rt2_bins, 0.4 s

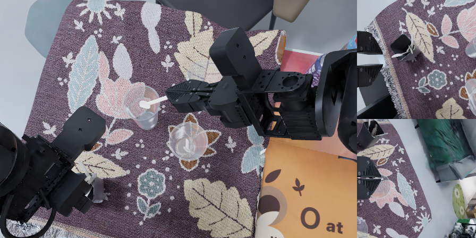R 402 48 319, 12 72 -68, 91 -35 -21, 1. L 185 194 273, -12 8 -99, -42 -91 -3, 17. Camera 206 3 923, 24 5 -97, 19 -98 0

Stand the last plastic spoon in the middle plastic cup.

0 128 144 129 99 115 137 255 125 131 113 147 131 128 212
